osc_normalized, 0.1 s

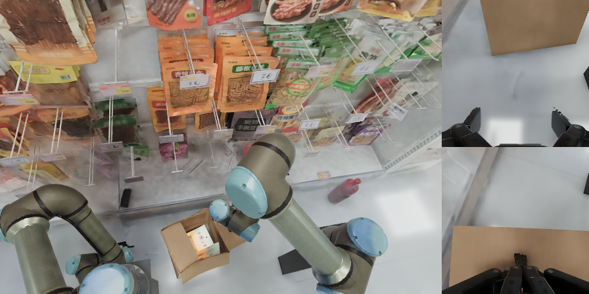R 224 -41 291, 8 -23 -97, -95 -32 0, 0. L 177 432 56, 8 -66 -75, -100 -5 -7, 88. Camera -61 162 1539, 47 -17 -86, -19 -98 9

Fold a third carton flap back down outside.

[0.000, -0.002, -0.033, 0.021, 0.007, 0.000, 1.00, 0.000, 0.000, 0.000, 0.000, 0.000, 0.000, -1.00]
